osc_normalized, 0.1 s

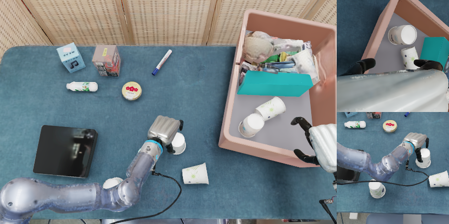R 396 -359 260, 36 28 -89, 89 18 42, 66, tips -1 88 128, -10 142 143, -21 77 98, -34 85 78, -49 82 69. L 436 -48 73, -12 -36 -93, 95 -31 0, 73, tips -11 79 134, 0 141 143, 12 80 93, 28 85 80, 45 83 72. Camera 236 -16 855, 36 0 -93, 1 -100 1

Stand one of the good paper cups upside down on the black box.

[0.000, 0.000, 0.000, 0.000, 0.000, 0.000, -0.52, 0.000, 0.000, 0.000, 0.000, 0.000, 0.000, 0.000, 0.000, 0.000, 0.000, 0.000, 0.000, 0.000, 0.000, 0.000, 0.002, 0.001, 0.002, 0.000, 0.000, 0.000, -0.47, 0.000, 0.000, 0.000, 0.000, 0.000, 0.000, 0.000, 0.000, 0.000, 0.000, 0.000, 0.000, 0.000, 0.000, 0.000]
